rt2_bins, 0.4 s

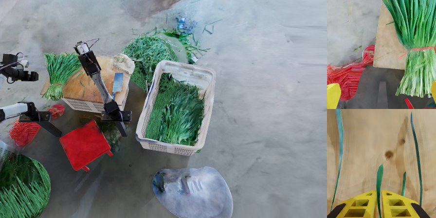R 388 -62 388, -2 2 -100, 0 -100 -2, 4. L 192 270 564, 41 -1 -91, -1 -100 0, 94. Camera -612 -613 1703, 45 0 -89, 0 -100 0

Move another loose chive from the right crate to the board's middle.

0 128 128 128 128 128 128 246 128 128 128 128 128 128 1
